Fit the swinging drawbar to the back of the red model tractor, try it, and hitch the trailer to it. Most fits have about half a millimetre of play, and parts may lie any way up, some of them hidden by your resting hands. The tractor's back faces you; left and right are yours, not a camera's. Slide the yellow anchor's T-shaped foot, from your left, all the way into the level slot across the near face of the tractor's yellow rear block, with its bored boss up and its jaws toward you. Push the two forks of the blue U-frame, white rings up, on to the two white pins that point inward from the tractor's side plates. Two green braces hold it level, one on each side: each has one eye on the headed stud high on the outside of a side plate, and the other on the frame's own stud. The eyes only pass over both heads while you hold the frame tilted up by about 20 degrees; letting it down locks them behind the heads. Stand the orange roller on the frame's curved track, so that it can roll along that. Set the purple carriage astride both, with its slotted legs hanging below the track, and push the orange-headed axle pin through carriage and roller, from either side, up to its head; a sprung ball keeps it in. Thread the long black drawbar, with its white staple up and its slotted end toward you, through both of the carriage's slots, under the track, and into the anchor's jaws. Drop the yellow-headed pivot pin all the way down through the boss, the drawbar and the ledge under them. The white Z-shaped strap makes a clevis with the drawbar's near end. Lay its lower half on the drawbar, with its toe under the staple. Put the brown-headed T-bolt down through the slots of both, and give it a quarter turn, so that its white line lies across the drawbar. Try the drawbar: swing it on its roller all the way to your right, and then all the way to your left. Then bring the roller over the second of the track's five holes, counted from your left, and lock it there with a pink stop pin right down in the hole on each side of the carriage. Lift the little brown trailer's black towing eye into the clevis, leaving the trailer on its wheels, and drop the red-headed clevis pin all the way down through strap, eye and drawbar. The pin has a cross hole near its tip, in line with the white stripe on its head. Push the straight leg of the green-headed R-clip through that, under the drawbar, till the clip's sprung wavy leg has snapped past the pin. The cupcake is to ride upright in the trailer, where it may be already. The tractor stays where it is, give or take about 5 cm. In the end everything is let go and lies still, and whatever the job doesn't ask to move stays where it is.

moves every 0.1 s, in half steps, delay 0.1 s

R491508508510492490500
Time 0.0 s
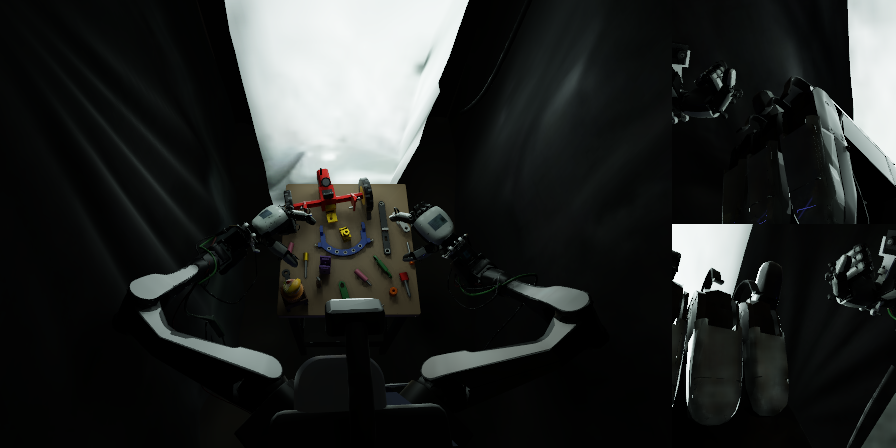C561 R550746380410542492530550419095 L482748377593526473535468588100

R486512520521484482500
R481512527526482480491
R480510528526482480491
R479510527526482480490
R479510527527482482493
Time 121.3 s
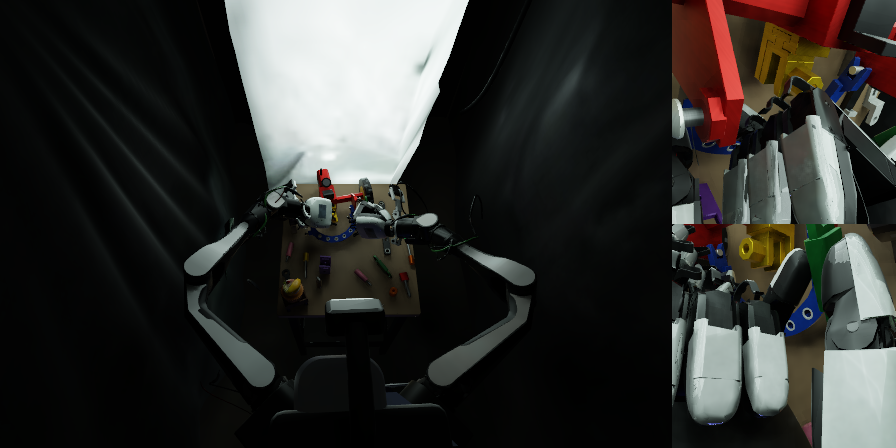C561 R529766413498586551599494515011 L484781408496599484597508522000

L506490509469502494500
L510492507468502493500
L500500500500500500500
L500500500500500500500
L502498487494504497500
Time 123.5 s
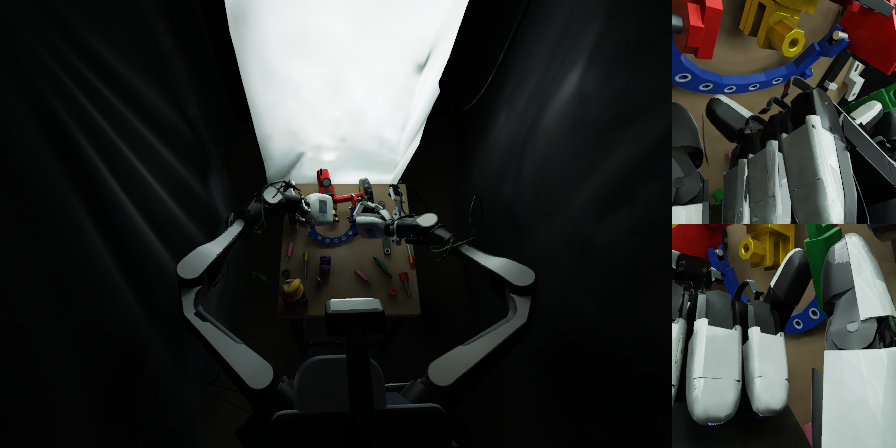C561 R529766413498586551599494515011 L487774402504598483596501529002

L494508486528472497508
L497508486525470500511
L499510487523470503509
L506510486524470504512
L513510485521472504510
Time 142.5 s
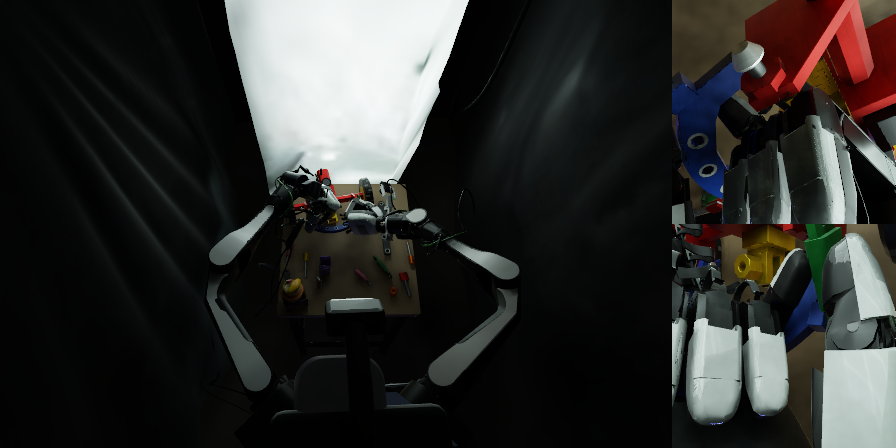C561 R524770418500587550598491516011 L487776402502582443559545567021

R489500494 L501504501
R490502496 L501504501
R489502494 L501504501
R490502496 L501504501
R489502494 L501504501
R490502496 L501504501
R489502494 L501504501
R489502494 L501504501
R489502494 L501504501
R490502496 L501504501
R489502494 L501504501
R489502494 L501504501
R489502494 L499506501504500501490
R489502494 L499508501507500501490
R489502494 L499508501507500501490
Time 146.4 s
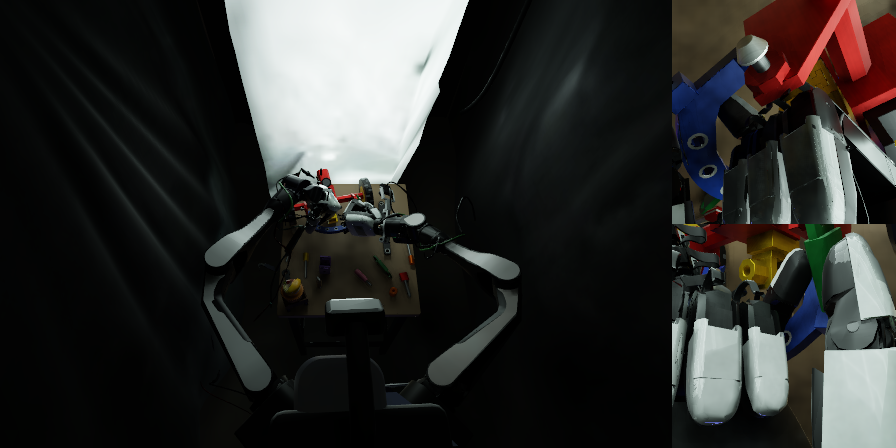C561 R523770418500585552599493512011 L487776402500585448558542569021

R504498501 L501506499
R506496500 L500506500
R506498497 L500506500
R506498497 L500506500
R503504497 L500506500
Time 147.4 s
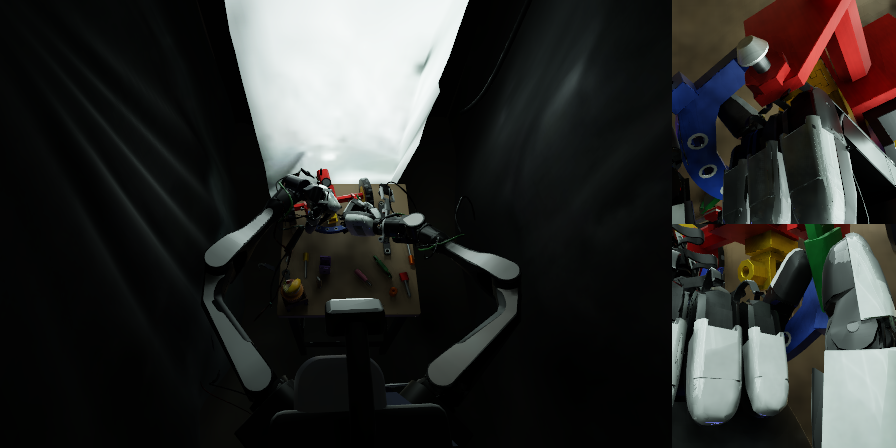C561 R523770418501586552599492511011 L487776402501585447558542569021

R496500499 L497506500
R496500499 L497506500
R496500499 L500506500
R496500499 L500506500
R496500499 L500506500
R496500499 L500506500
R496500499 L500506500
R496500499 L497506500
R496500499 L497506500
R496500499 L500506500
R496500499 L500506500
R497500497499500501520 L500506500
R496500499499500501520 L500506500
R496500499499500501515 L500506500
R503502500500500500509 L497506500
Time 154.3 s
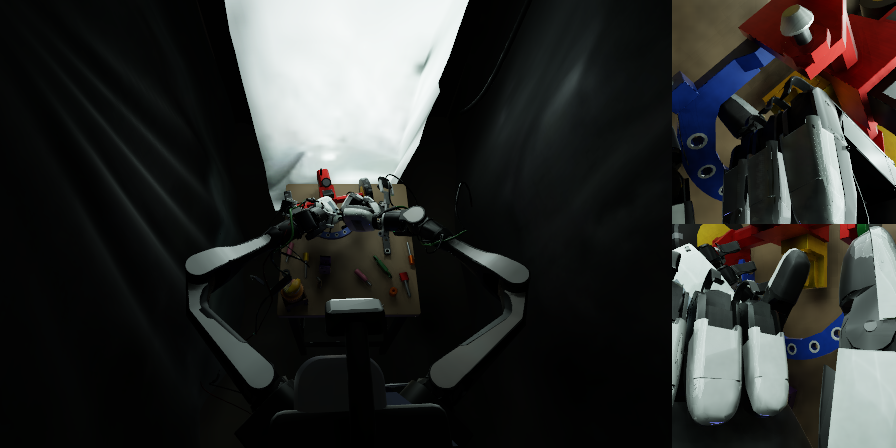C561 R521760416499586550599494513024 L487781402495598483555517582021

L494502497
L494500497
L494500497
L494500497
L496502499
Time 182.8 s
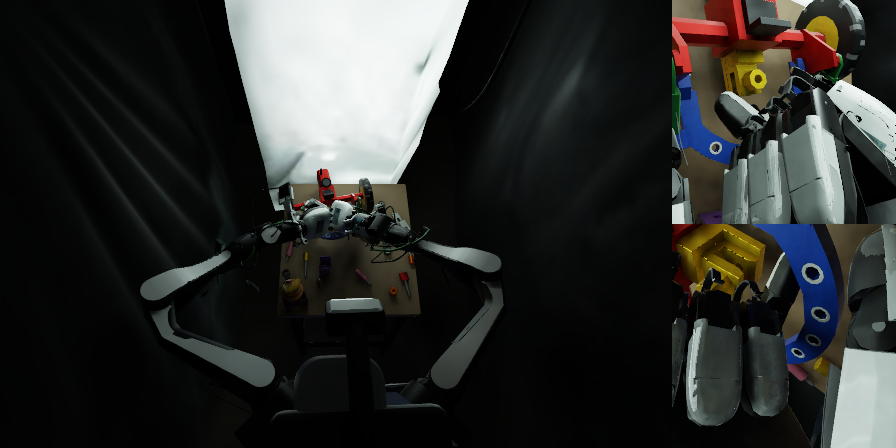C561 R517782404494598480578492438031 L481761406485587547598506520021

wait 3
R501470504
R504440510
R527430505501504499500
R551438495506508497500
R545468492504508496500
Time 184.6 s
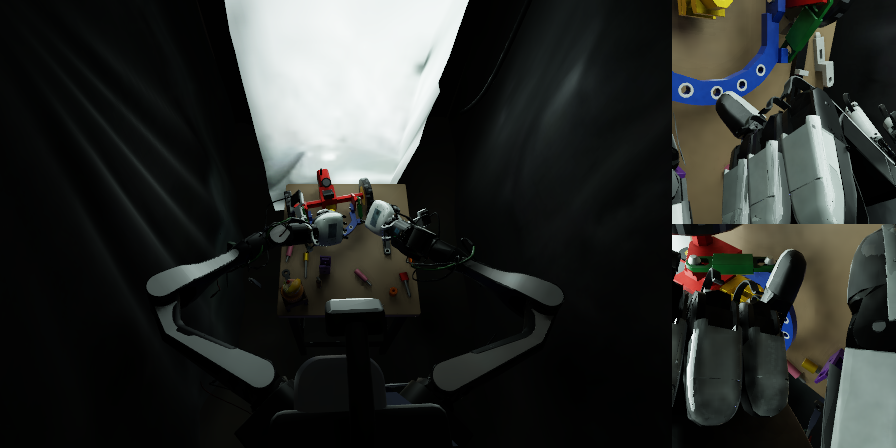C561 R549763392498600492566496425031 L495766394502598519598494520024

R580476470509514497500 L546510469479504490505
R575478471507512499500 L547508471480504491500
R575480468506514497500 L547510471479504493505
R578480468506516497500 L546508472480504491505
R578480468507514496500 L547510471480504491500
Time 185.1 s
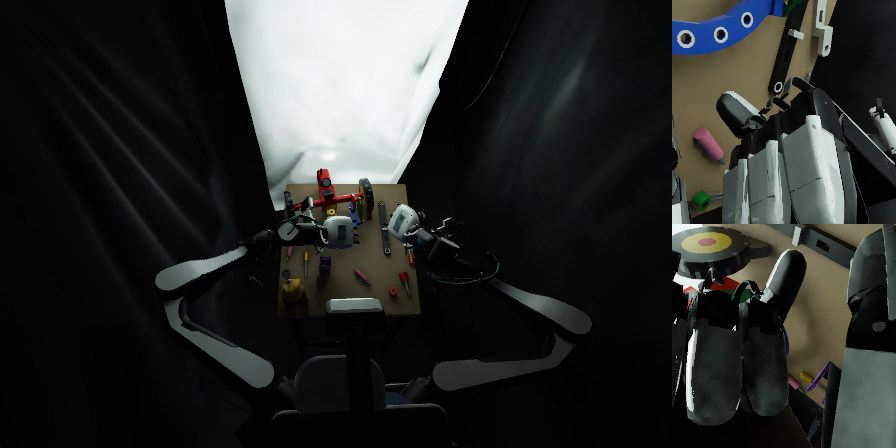C561 R566758386499600498558499418031 L505768387509600501598491520025

R553486479503510497500 L553516462472504491505
R527494490 L560520455468506493505
R506498497 L566520453468506493505
L567518451468506493505
L567518451466506494506
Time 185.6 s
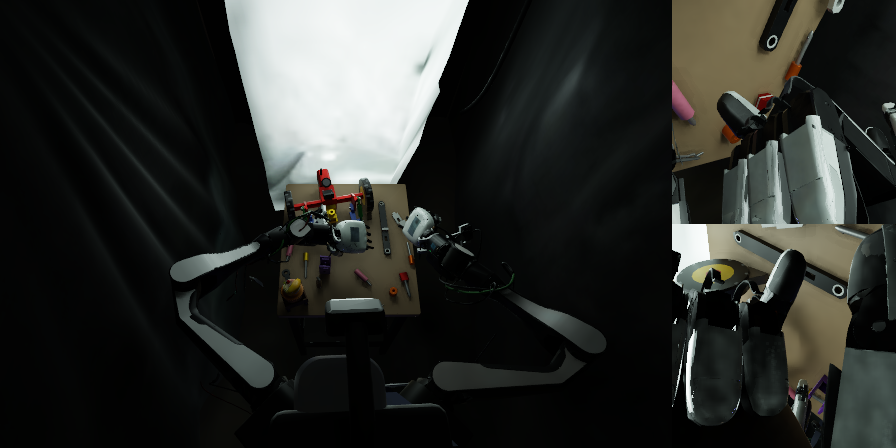C561 R573757383501600499554499416031 L517772377516595475597489521027

L567520451466504494505
L568520453466504494506
L570522451465504495505
L568522450465504498506
L568520450466504500505
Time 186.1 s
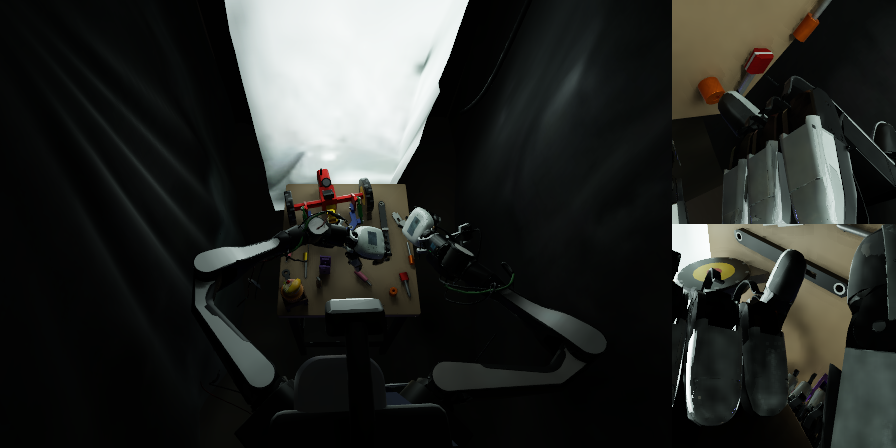C561 R573756383501600500554499416031 L531776367520583447597492524029

L566518453469504500506
L558516460473504498505
L547514465477504500505
L529510478487502501500
L524508482490502501505
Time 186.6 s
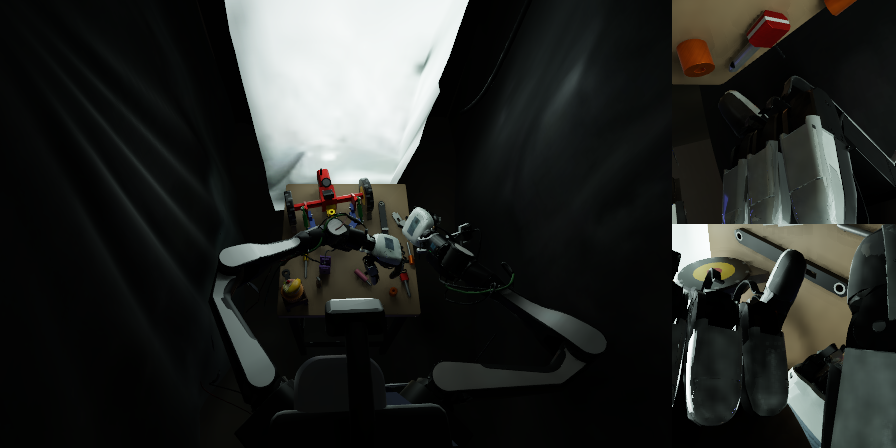C561 R573756383501600500554499416031 L542779358519569430597497523031

L523508483489500500505
L523508486489500500505
L519508485492502500500
L517506486492502500500
L516506487492500500500
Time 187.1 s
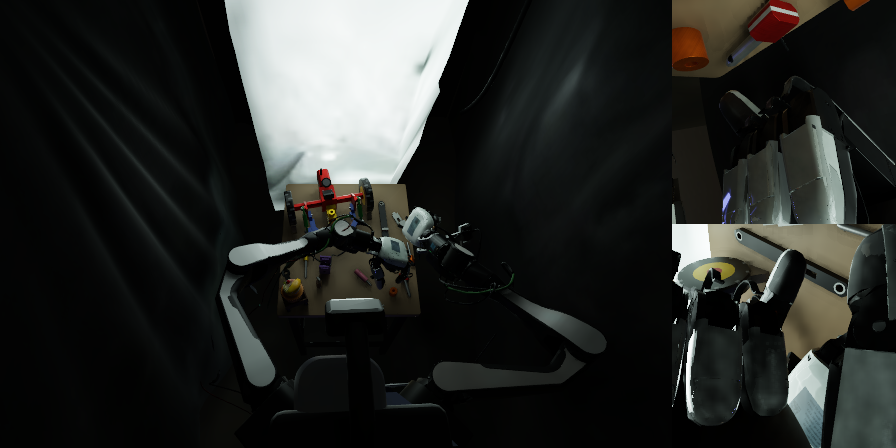C561 R573756383501600500554499416031 L546780355519564426597499523032

L516506487493500501500
L516506487493500501500
L511504492
L506502494
L503502497
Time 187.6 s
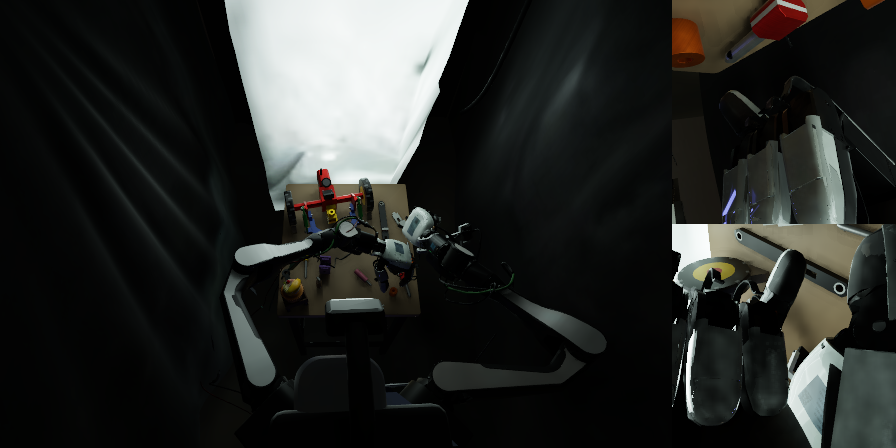C561 R573756383501600500554499416031 L548781354519561423597500524032

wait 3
L501518499
L500532500501498499500
L499538499
L500532497
L501524501500496500500
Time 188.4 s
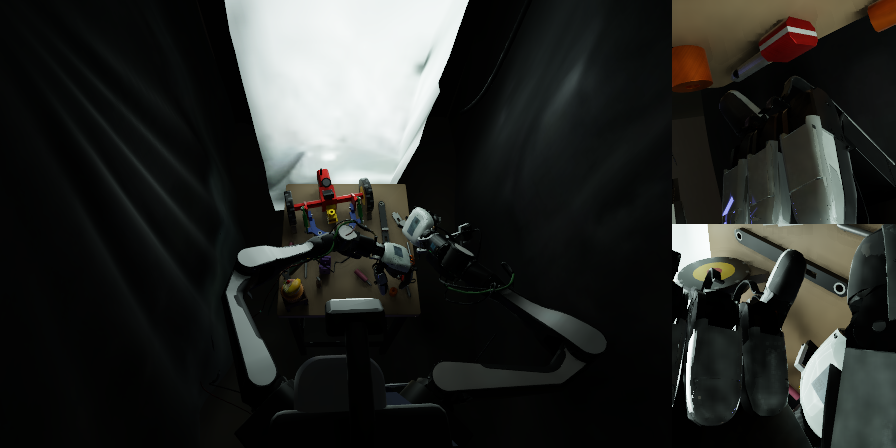C561 R573756383501600500554499416031 L548786353519561423597500524032

L501514501
L500512500
L501512499
L500516497500502500500
L500518497
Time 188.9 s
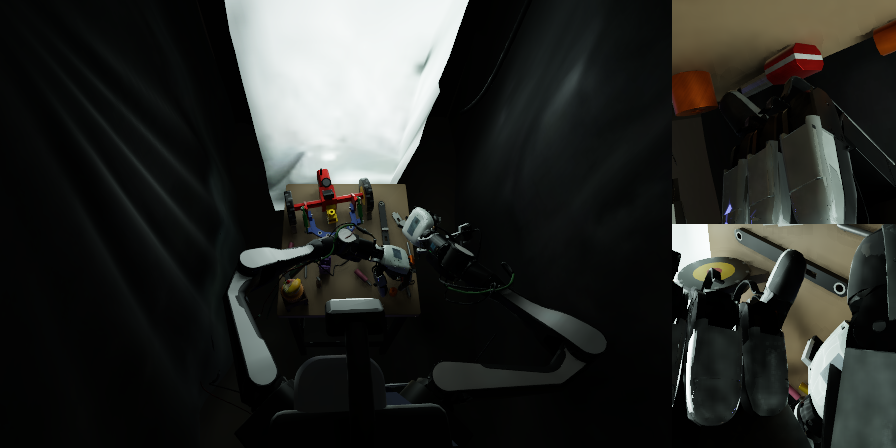C561 R573756383501600500554499416031 L548790353520562424597499525032

L499512499
L501506499499500501493
L501502499500500500493
L501502501500500500491
L500502500500500500494
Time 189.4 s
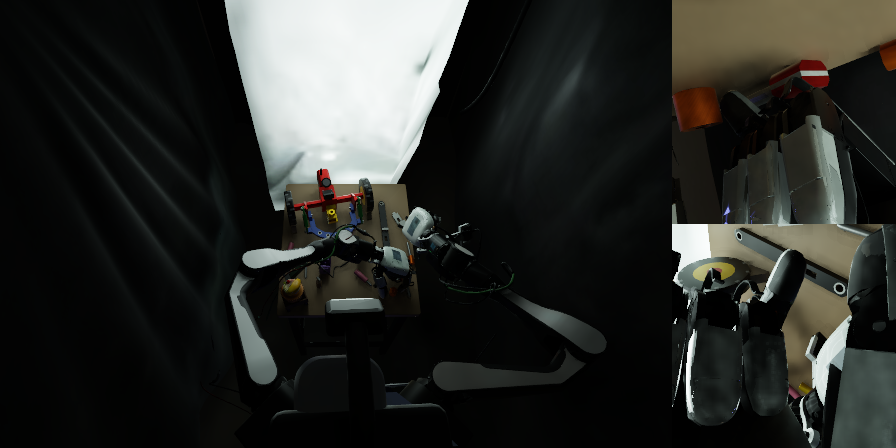C561 R573756383501600500554499416031 L548791353520561424597499525029

L500502500500500500474
L500500500500500500476
L500500500500500500481
L500500500500500500481
L500500500500500500482
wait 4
L499470504503500500490
L497442508504498501490
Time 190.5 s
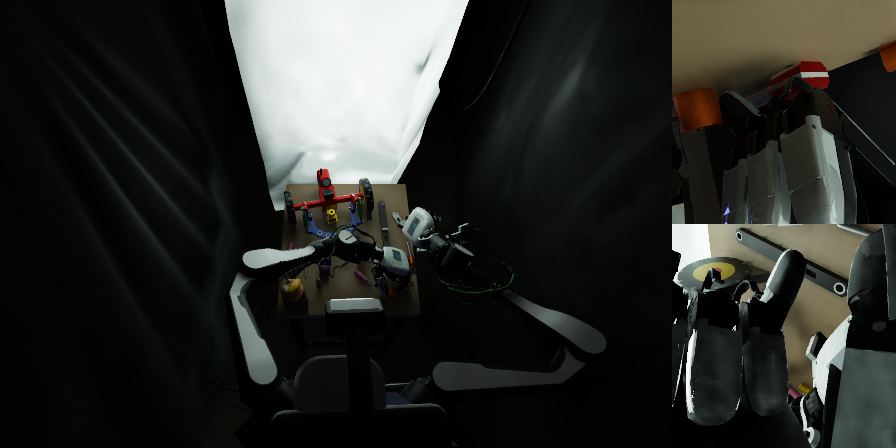C561 R573756383501600500554499416031 L548791353519562424597501525022

L488438520517500497490
L477452534530500496490
L461474543535498499490
L456480543537496500490
L454482542537496500490
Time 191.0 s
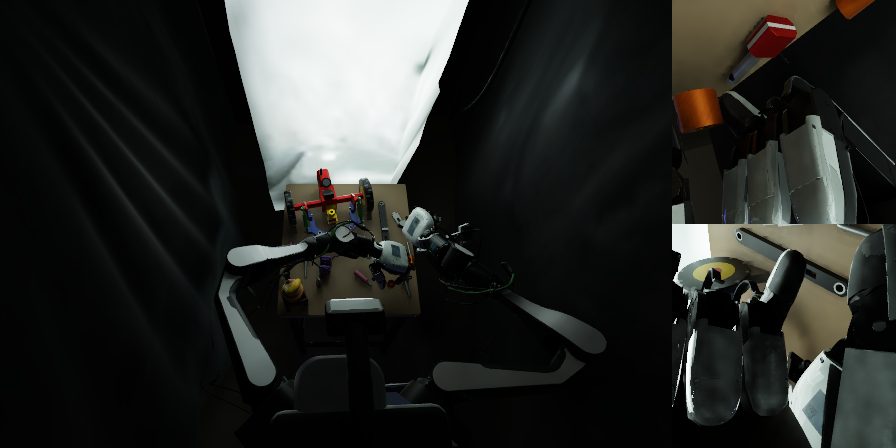C561 R573756383501600500554499416032 L544783358518577439597495523022

L454480542538496502490
L456482541538496502490
L457482542538496502490
L454486539537496503490
L453488538537496506490
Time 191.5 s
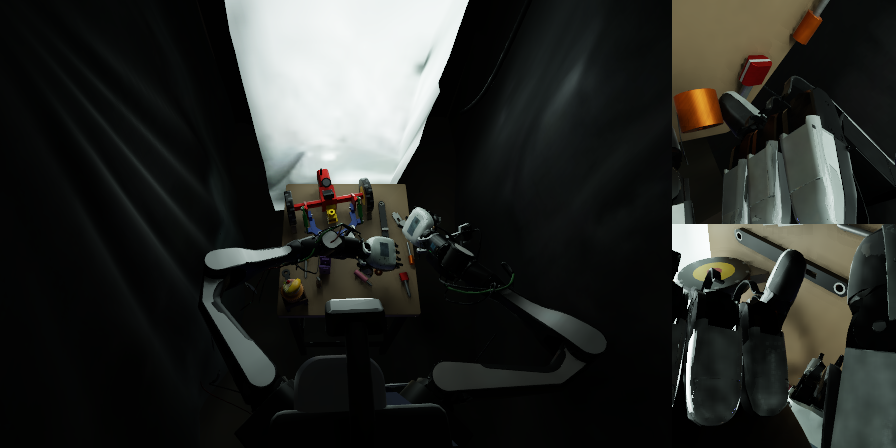C561 R573756383501600500554499416032 L534780368517593467597489521022

L453488538537494506490
L456488538537496506490
L456488538537496506490
L454488539535496507490
L454488539535494507490
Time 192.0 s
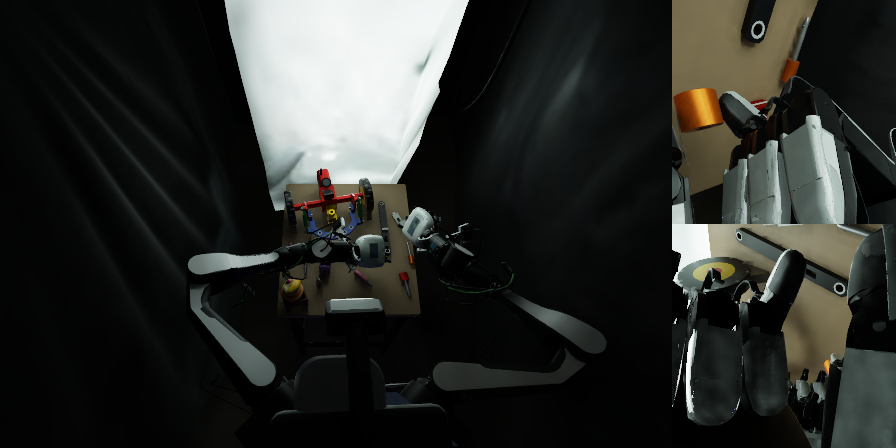C561 R573756383501600500554499416032 L525778377512599499598488519022

L454488539537494509490
L454488536535494510490
L457488536535494510490
L457488536535494513490
L457490539535496513490
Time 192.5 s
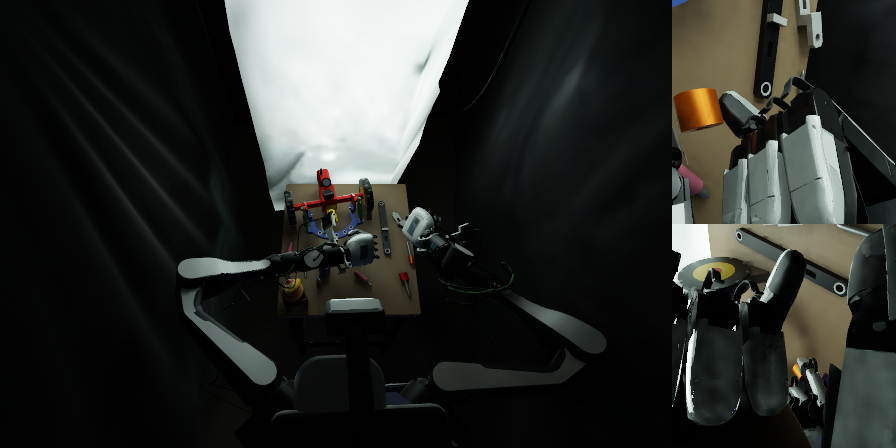C561 R573756383501600500554499416032 L516775386503595530598491519022

L460490536532496513490
L464490532528496512490
L471492525523496509490
L483496514513498504490
L487496513510498504490
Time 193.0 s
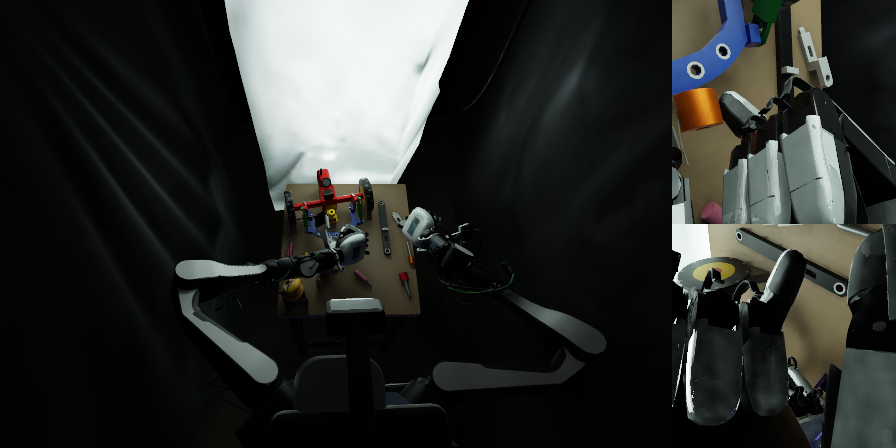C561 R573756383501600500554499416032 L509774392494587549598496519022

L487494515511498506490
L487494515513498504490
L487494515513498504490
L487494515513498504490
L487496515510498504490
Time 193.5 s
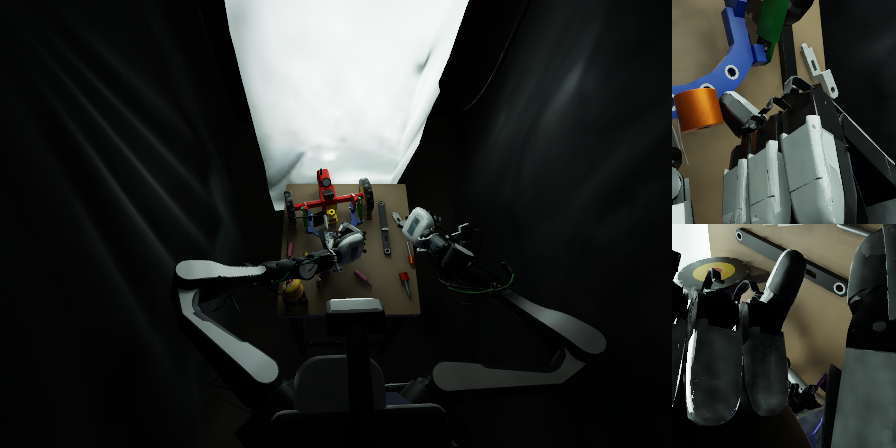C561 R573756383501600500554499416032 L506773395490582556598498520022

L490496513510498504490
L493496510506498503490
L496496504
L499496504
L500496503
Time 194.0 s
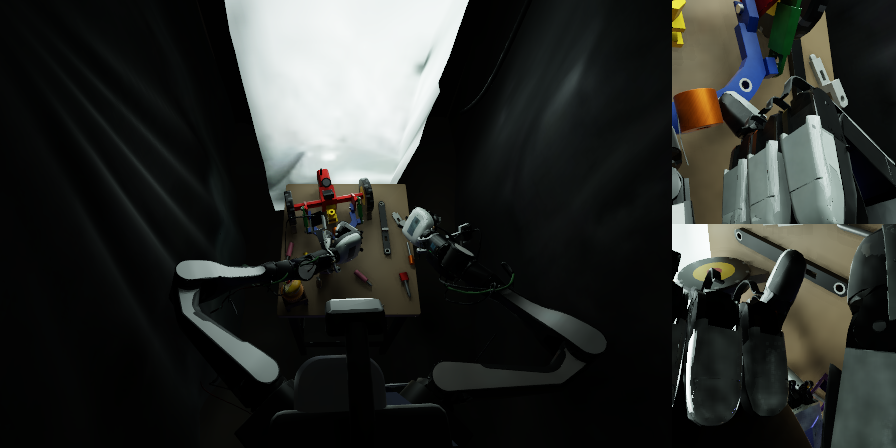C561 R573756383501600500554499416032 L504773397488580558598500521022

L500496503
L500496503
L500496503
hold
hold
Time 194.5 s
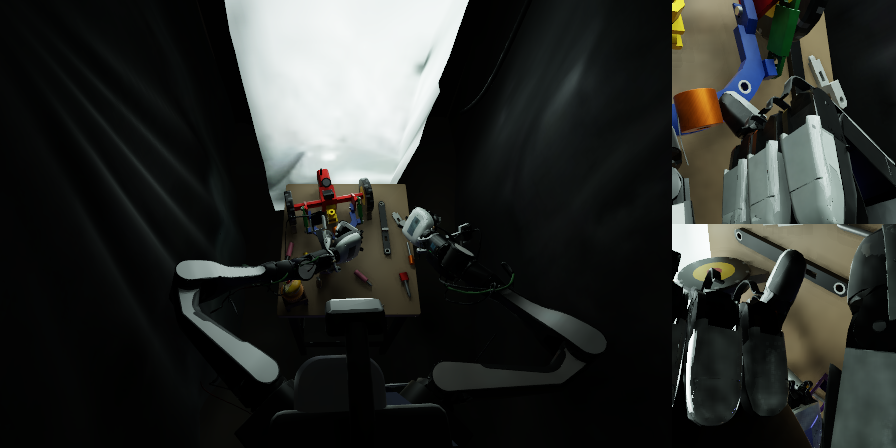C561 R573756383501600500554499416032 L504773397488580559598500521022

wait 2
L500506500503502500490
L500514500506502500490
L497518500508502503490
L500522497506502503490
L501520496
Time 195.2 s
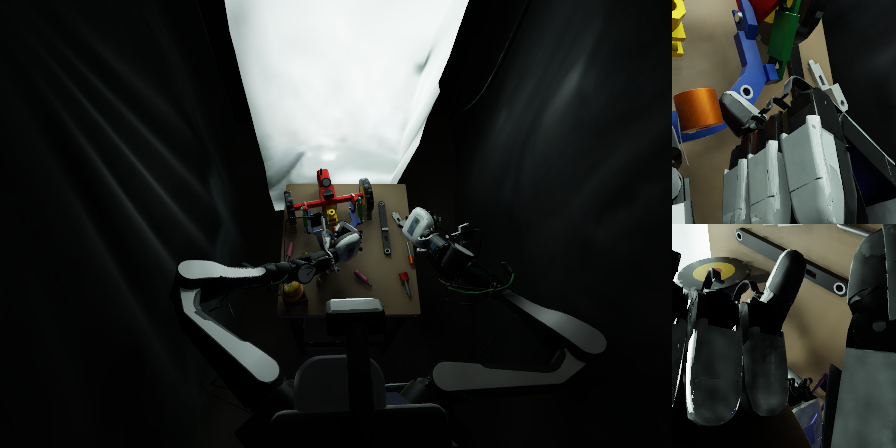C561 R573756383501600500554499416032 L504775398488577563598499520022

L501518499
L500510500
L499506499
L500504497
L500504497
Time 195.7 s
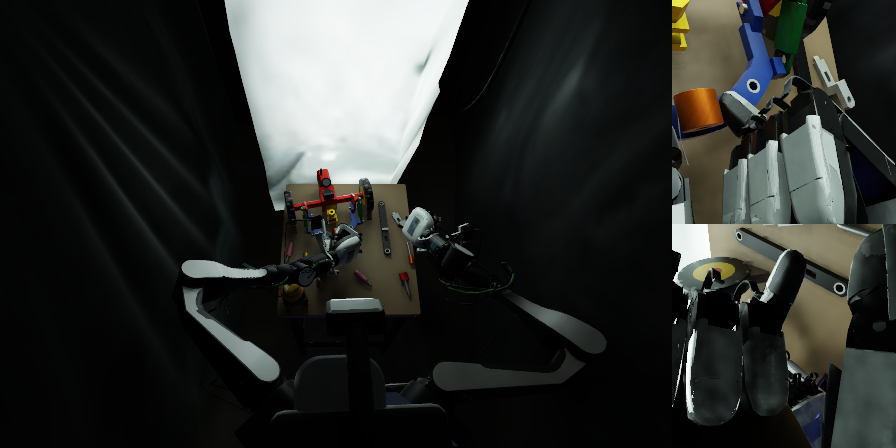C561 R573756383501600500554499416032 L504776397488577563598499520022

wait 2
L497502500
L497498503
L497498503500500500519
L497502500500500500519
L497502500501500501515
L497502500499500501509
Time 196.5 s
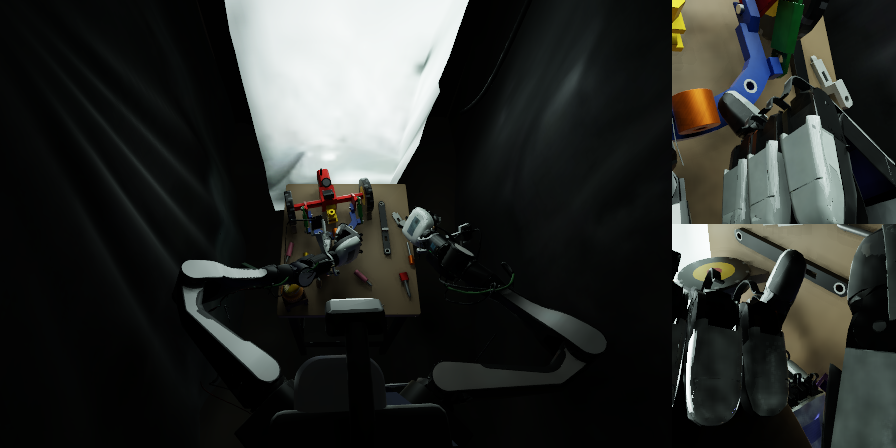C561 R573756383501600500554499416032 L504776398488576564598499519029

L499504499497498500507
L499502499500500500505
L500502500500500500505
hold
hold
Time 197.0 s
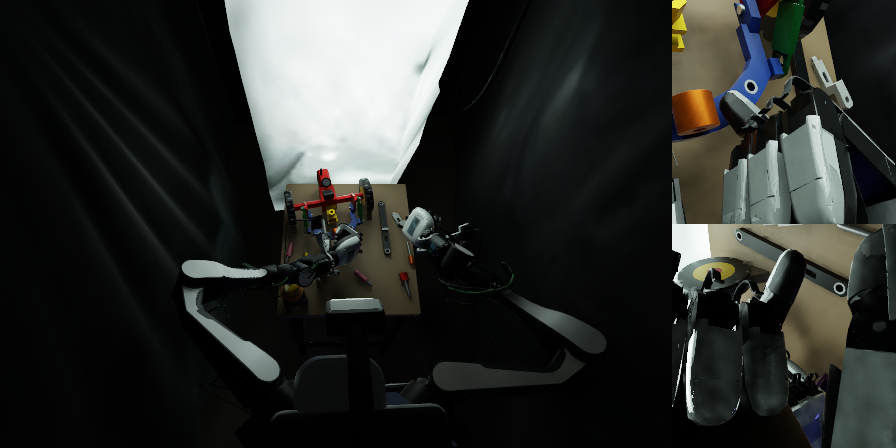C561 R573756383501600500554499416032 L504776398488576564598499520032

hold
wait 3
L501470499
L504440496499502501500
L509446494
L494460497492496491500
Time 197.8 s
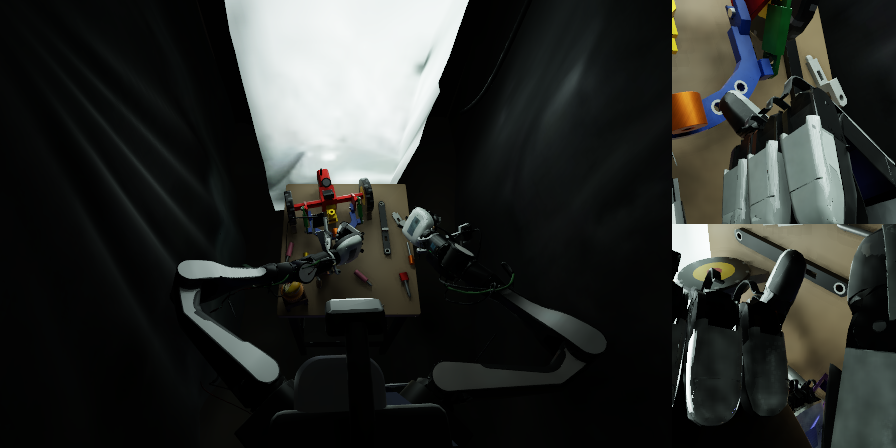C561 R573756383501600500554499416032 L506769397489576564598499518032

L482474496485492490500
L472482494478488486500
L466486497473484481500
L458492500473482481500
L456492504475482483500
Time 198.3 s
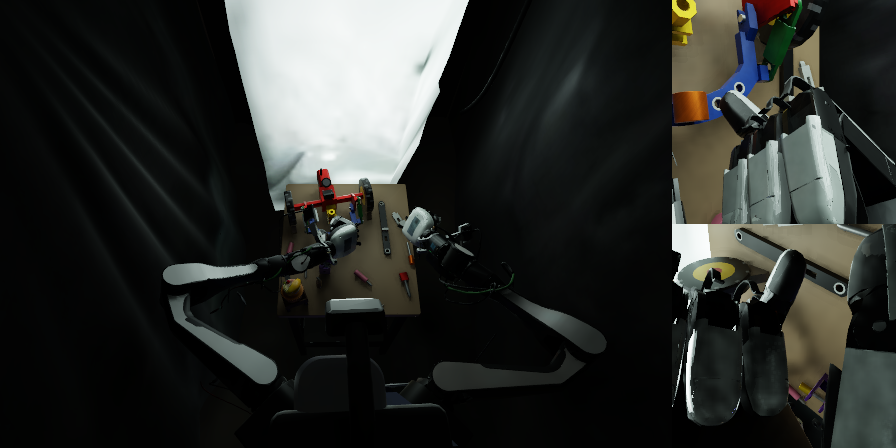C561 R573756383501600500554499416032 L500767395494589545595492530032

R472508497494506506500 L459494504478484486500
R443514494487512510500 L463494502480484486500
R431514495487510507500 L470494501483486489500
R419514495489510508505 L473496501483488489500
R418518494489512508505 L473496501482486487500
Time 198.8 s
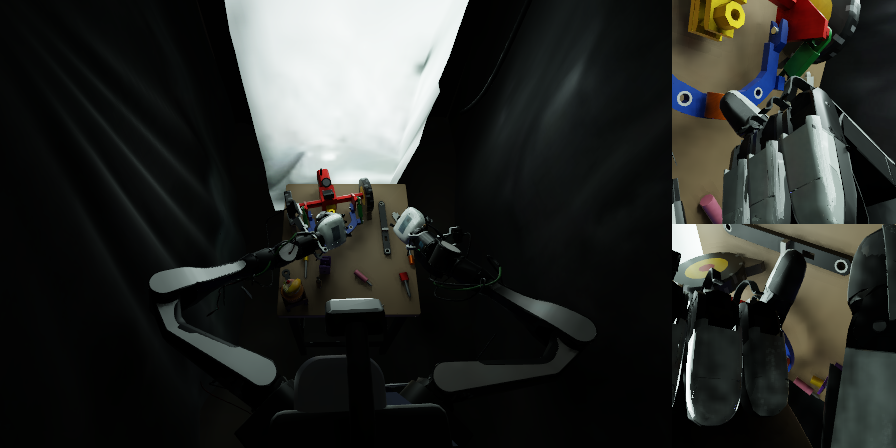C561 R563759381493599492544496410032 L493767395501596527589487543032

R427516494489510506505 L473496501486488489500
R425518492490512504507 L472496503485488490500
R422520492491516506507 L472498500482486487500
R427520491493514504507 L472496500483486489500
R422520489496514504508 L470496501485486490500
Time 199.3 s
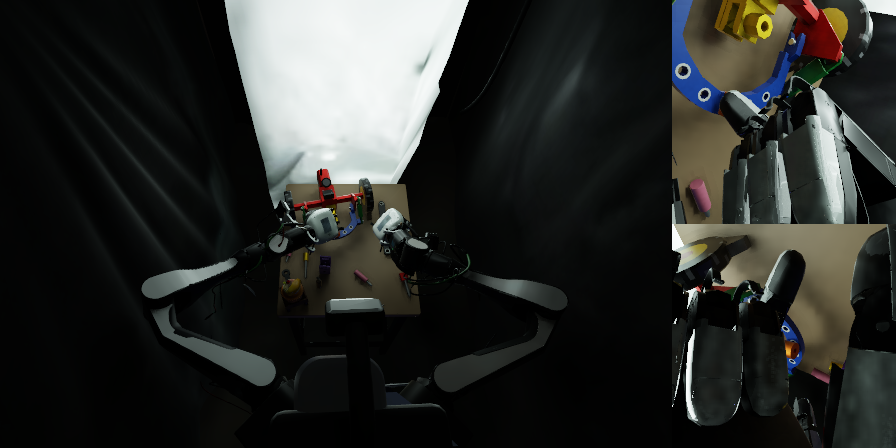C561 R547763379484598486531491405035 L488767394510599513582485555032

R419520489497516506508 L472496500483486489500
R425518489499514504507 L473496501483486489500
R424520488500514506508 L472496503485486490500
R421522488501518507508 L470496501483486489500
R427520488503516506507 L473496501485488490500
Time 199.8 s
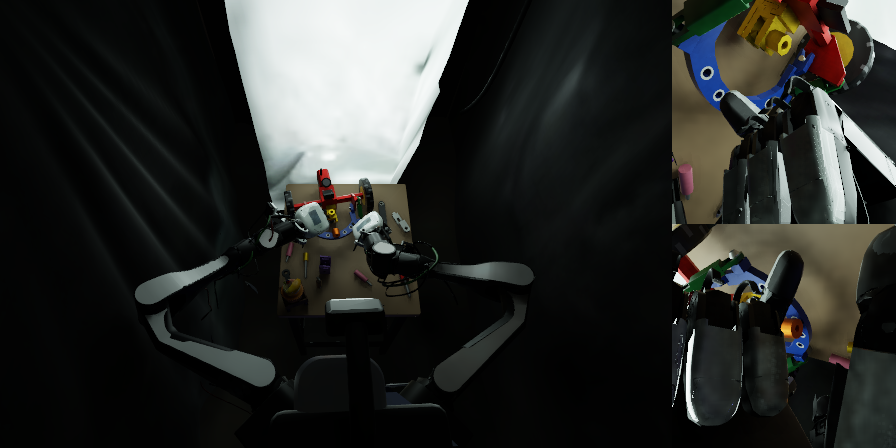C561 R531767377474596489514493401040 L482767393520598498574486566032

R424520485504514507509 L470496501486486489500
R421522485506516509508 L472498500485486487500
R427522485504516507507 L473498498483486489500
R428520484504514507508 L472500500485486490500
R434518487504514507508 L473500501486488491500
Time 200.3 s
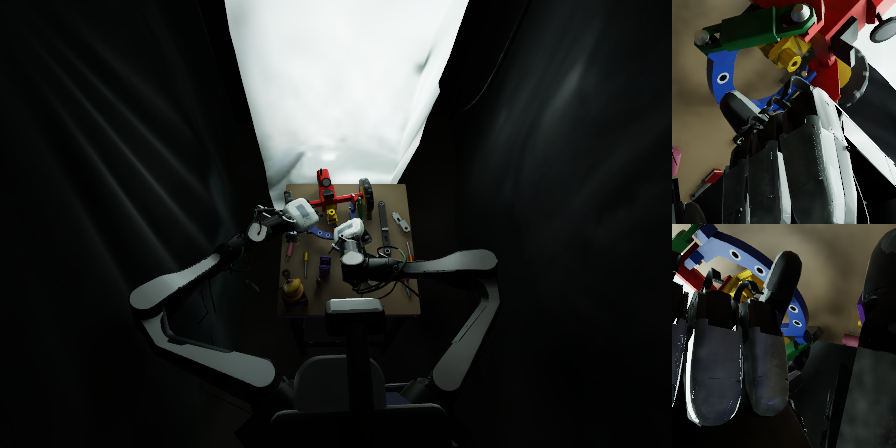C561 R515771375465594499498498400044 L477767392531594487564489576032

R442518487504510504507 L476502498486488491500
R451514490504508504505 L479502498492492494500
R469510491501504501505 L486502500494494497500
R484506496 L483502497487490493496
R496504499 L477502497485488490500
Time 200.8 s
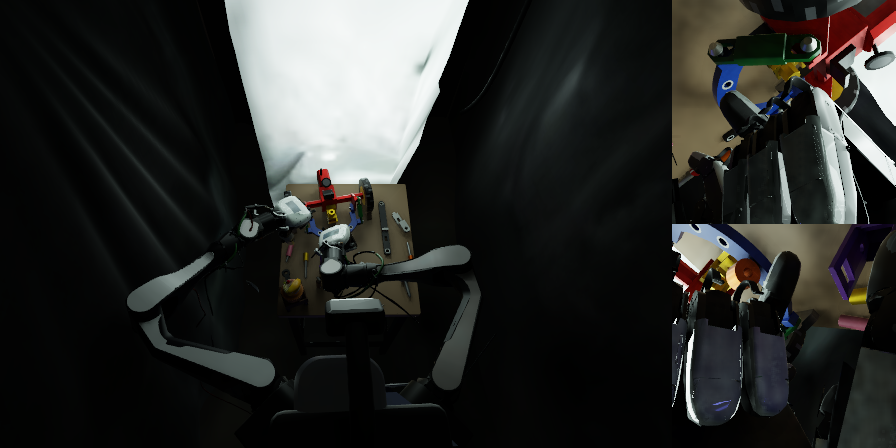C561 R505773373462592503493500400047 L474767392539590481557492582032

L475500500486488489500
L480500500492492494500
L482502498493492496500
L486502497490492493500
L483500497487490493500
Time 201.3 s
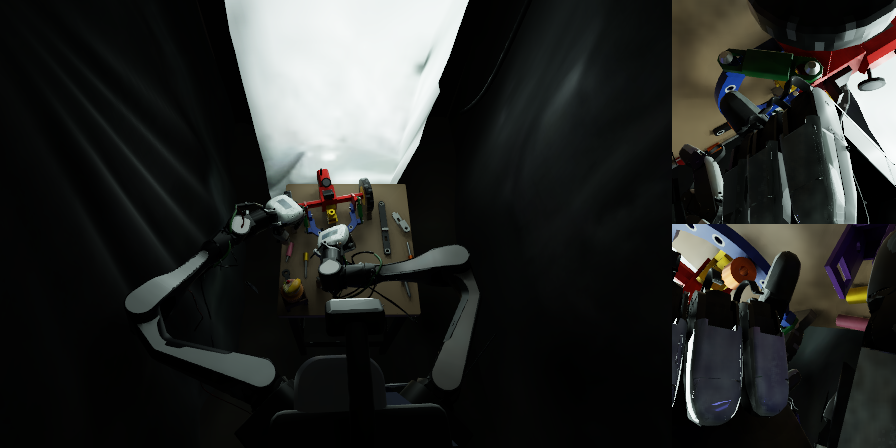C561 R505774373462593503492500400047 L470767391547585476550496586032

L479500498487490493500
L483500500493494496500
L489500500
L496502499
hold
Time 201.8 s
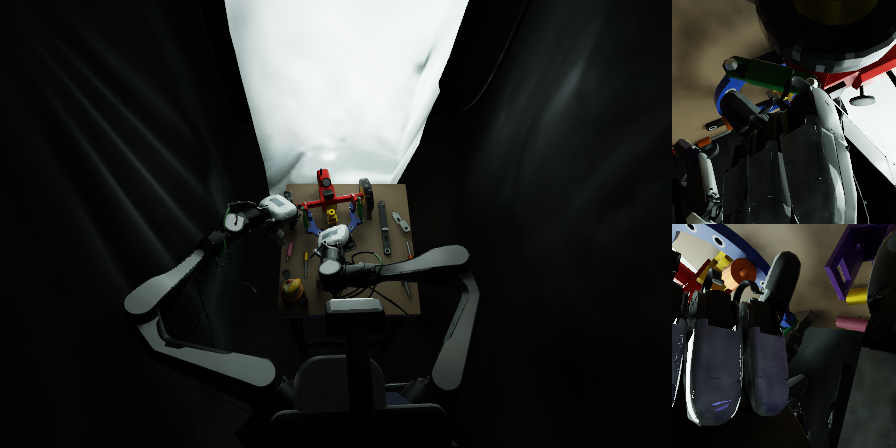C561 R505774373462593503492500400047 L467767391552581474546500589032

hold
R528506492500498503500
R557512486
R555512488
R555510491500500500496
R551508492
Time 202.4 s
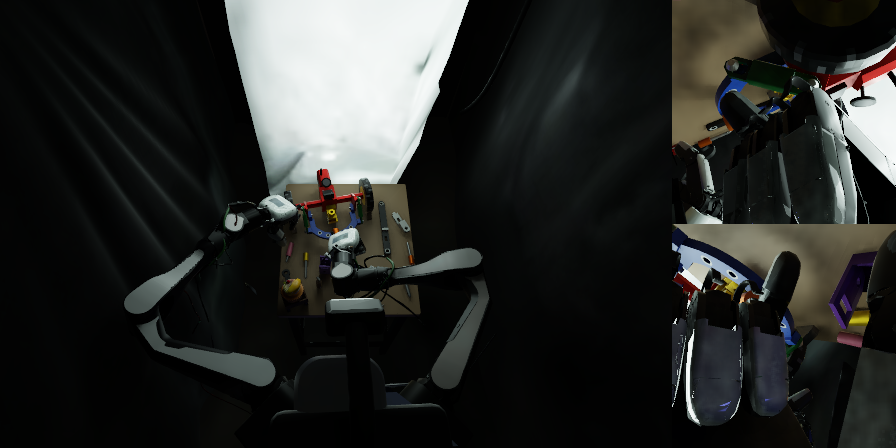C561 R514776371462592503493500400047 L467767391552582474546500589032

R551508489
R538508493
R530504496
R525502497500502500500
R524504493
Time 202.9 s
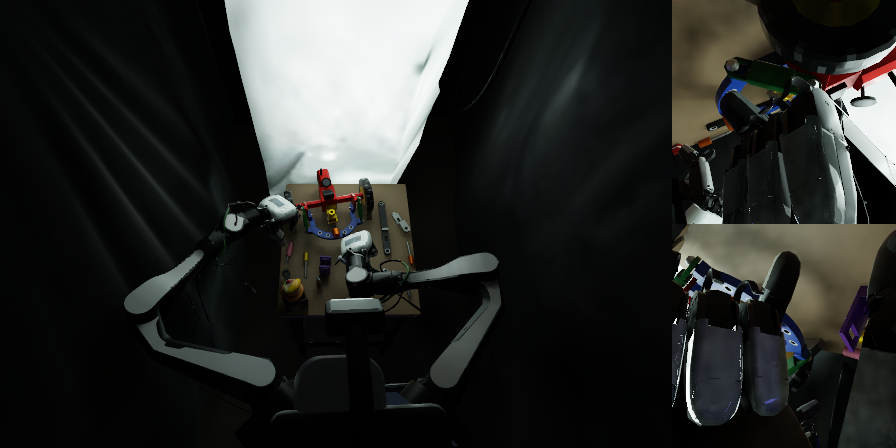C561 R522778370461592503493500400047 L467767391552582474546500589032

R524504496
R520504495
R517504495
R516504496
R517502497
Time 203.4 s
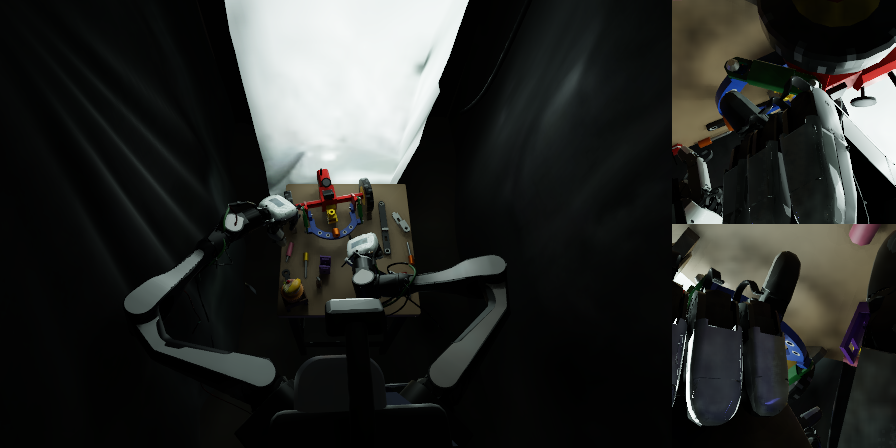C561 R526779369462592503492500400047 L467767391552582474546500589032

R513502499
R507500499
hold
hold
hold
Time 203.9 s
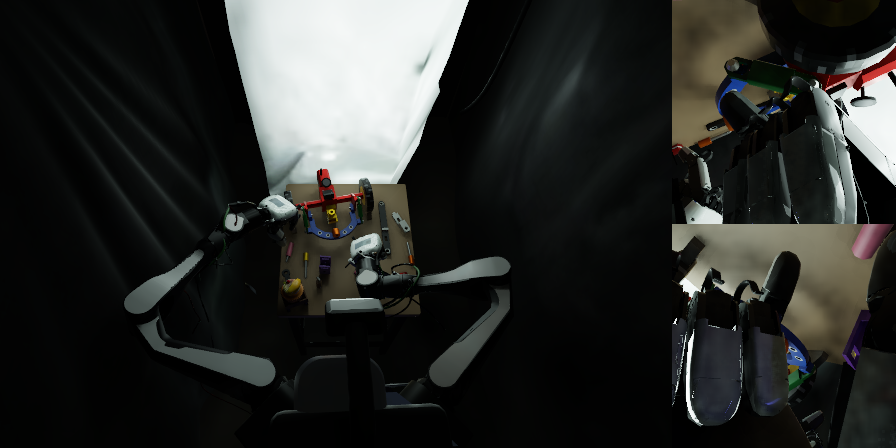C561 R528779369462592503492500400047 L467767391552582474546500589032

R470492507
R443484514
R443484514
R438484511501496501504
R443488508
R446488511
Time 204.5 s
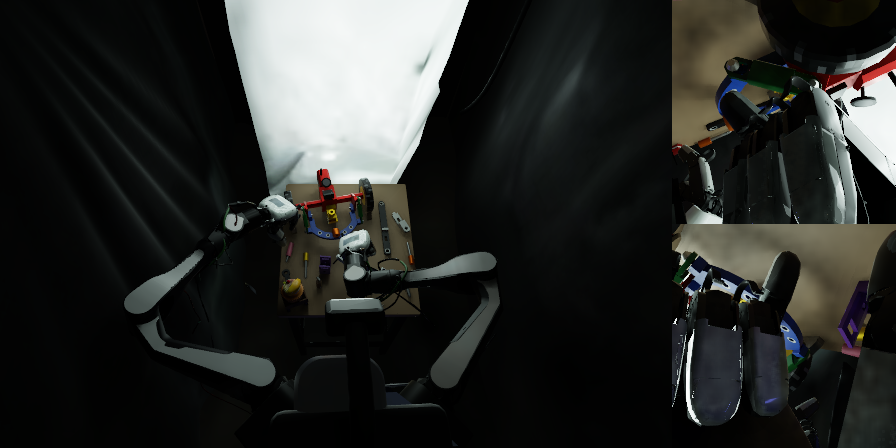C561 R518776371462593503492500400047 L467767391552582474546500589032

R459490507
R466492505501498501505
R470492504500498500505
R472492505
R473492504
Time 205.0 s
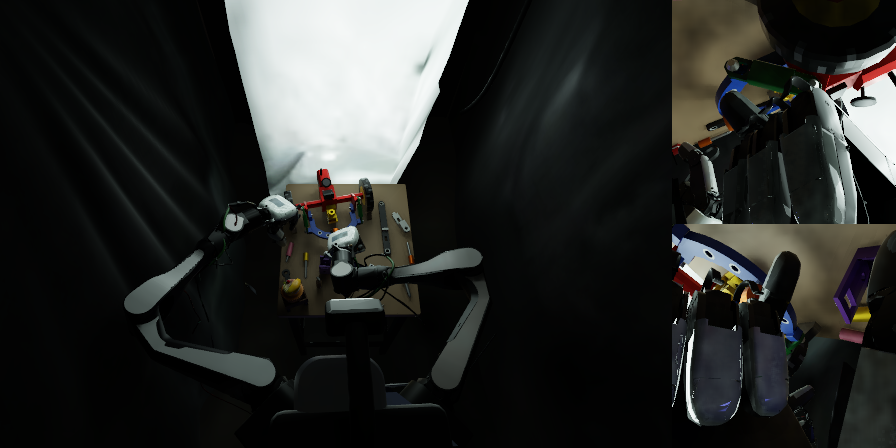C561 R511774373462592503493500400047 L467767391552582474546500589032

R477494503
R480494503
R482494504
R482494504
R484494504
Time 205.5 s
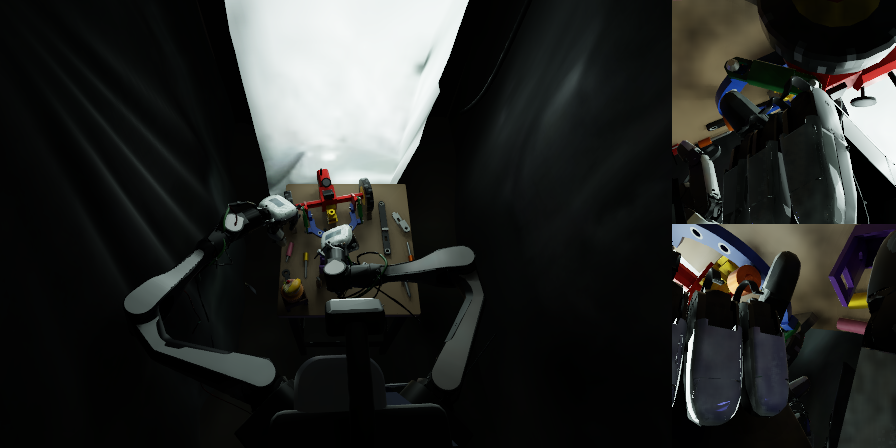C561 R507774373462592502494500400047 L467767391552582474546500589032

R490496501
R494498500
hold
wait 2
R527506493
R554514486499498501500
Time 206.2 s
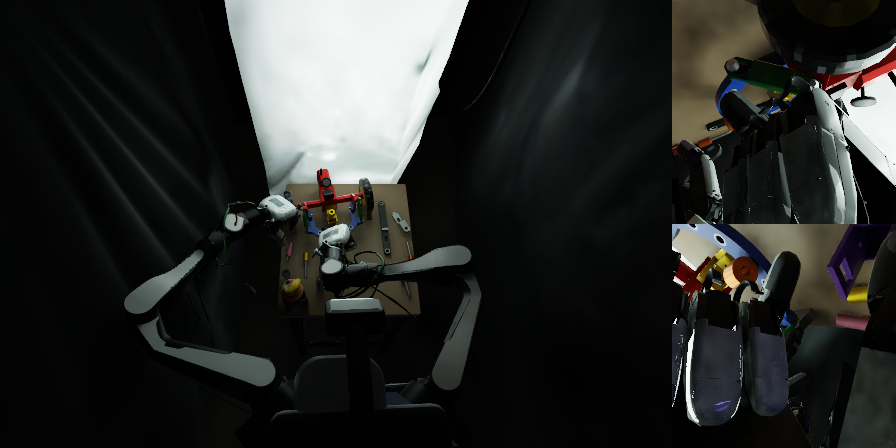C561 R507774373461592502495501400047 L467767391552582474546500589032

R554514486
R562516489499502499496
R557512492
R554514489
R540510492
